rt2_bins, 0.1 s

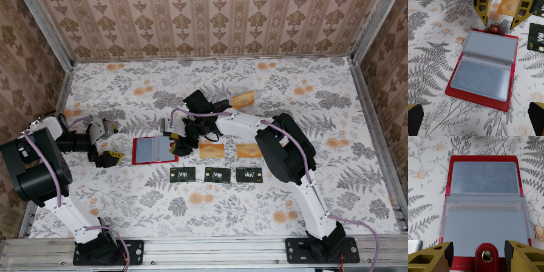R 336 129 46, -6 74 -67, 100 7 -1, 45. L 320 306 84, 28 -78 -56, -94 -34 1, 93. Camera -162 -1 947, 50 3 -86, 0 -100 -3

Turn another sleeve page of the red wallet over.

0 128 128 126 128 128 128 130 128 128 128 128 128 128 0
